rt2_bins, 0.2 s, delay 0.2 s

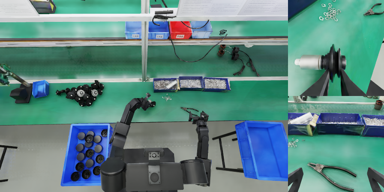R 418 -391 125, 94 0 -35, 1 -100 2, 99. L 506 -21 79, 16 -72 -68, -78 -51 35, 17. Camera 65 58 1302, 39 -2 -92, -2 -100 1

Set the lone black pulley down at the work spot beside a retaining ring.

0 128 128 128 128 128 128 2 124 105 127 127 128 121 255
